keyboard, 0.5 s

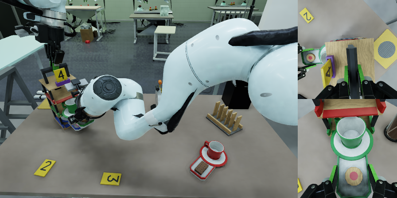R -271 461 538, -51 70 50, 70 -1 72, 64. L -387 292 648, -18 97 -18, -72 -1 70, 19. Camera 563, 0 57 83, 100 -1 0

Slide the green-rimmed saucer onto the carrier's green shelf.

R> a35 f2 w34 x40 L> x19
